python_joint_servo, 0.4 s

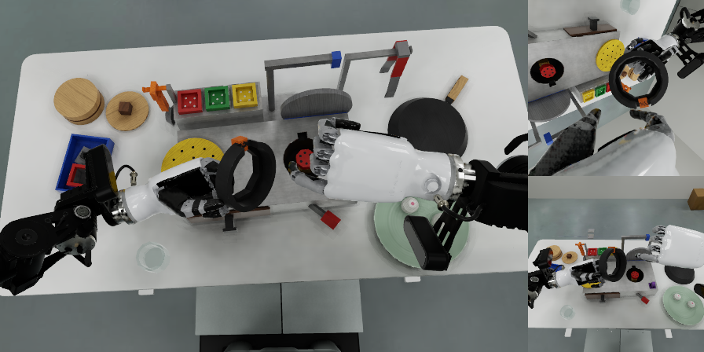R joints 74 -60 15 112 -125 -30 19, 328 -49 322, 40 62 -68, -18 78 61, 36, tips 0 121 194, 1 175 211, -15 120 160, -37 126 155, -58 132 150. L joints -65 46 15 -91 11 -34 -44, 300 59 291, -41 -73 55, 77 -60 -22, 15, tips 6 110 200, 7 160 212, 18 115 159, 40 119 155, 62 123 151. Camera 146 -8 861, 30 2 -95, -5 -100 -4
right.servo_j([1.285, -1.040, 0.264, 1.958, -2.180, -0.529, 0.337])
right.gripper.move(0.036)
right.move_thumb(0.000, 0.121, 0.194)
right.move_index(0.001, 0.175, 0.211)
right.move_middle(-0.015, 0.120, 0.160)
right.move_ring(-0.037, 0.126, 0.155)
right.move_little(-0.058, 0.132, 0.150)
left.servo_j([-1.143, 0.803, 0.253, -1.584, 0.188, -0.597, -0.765])
left.gripper.move(0.015)
left.move_thumb(0.006, 0.110, 0.200)
left.move_index(0.007, 0.160, 0.212)
left.move_middle(0.018, 0.115, 0.159)
left.move_ring(0.040, 0.119, 0.155)
left.move_little(0.062, 0.123, 0.151)

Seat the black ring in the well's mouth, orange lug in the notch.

right.servo_j([1.276, -1.041, 0.279, 1.960, -2.184, -0.526, 0.338])
right.gripper.move(0.033)
left.servo_j([-0.969, 0.677, 0.087, -1.642, 0.022, -0.612, -0.773])
left.gripper.move(0.000)
